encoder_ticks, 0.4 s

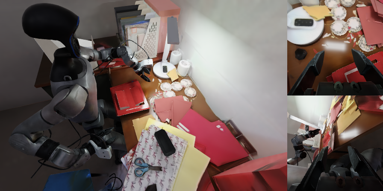R joints 59 -12 -24 -26 63 38 52, 74 -181 64, 83 46 -32, -6 -49 -87, 47. L joints -48 46 -26 -7 -94 65 46, 353 107 83, 61 -20 -77, -31 -95 0, 66. Camera 150 -427 647, 18 57 -80, 95 -30 0
2723,1910,1777,1755,2767,2476,2639,47,1500,2574,1750,1968,982,2793,2574,66

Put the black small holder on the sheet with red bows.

2692,1921,1819,1836,2762,2483,2693,46,1533,2595,1786,1977,986,2757,2596,66
